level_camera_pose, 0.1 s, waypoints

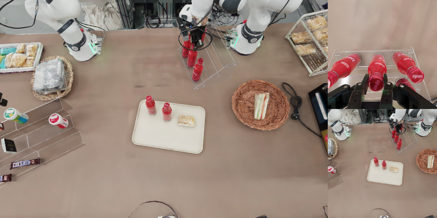R 139 762 667, 0 100 0, -27 0 96, 28. Camera 950, -3 93 37, 100 4 0
R535690417500600500473500596028

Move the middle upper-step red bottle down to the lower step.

R534693415500600500470500595000
